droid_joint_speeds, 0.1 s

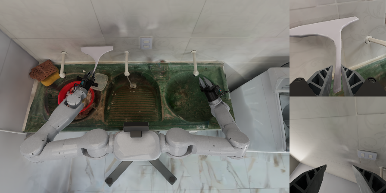R joints -39 7 -4 -90 150 32 80, 386 -404 288, 71 55 44, 36 25 -90, 41. L joints 35 9 -11 -121 -74 -10 8, 478 303 216, 93 -29 -20, -33 -93 -16, 13. Camera -31 -30 1205, 32 -1 -95, -2 -100 1

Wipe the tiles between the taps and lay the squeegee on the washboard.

[0.00, 0.00, 0.00, 0.00, 0.00, 0.00, 0.00, 0.50, -0.18, -0.15, -0.24, -0.29, -0.14, 0.38, 0.46, 1.00]
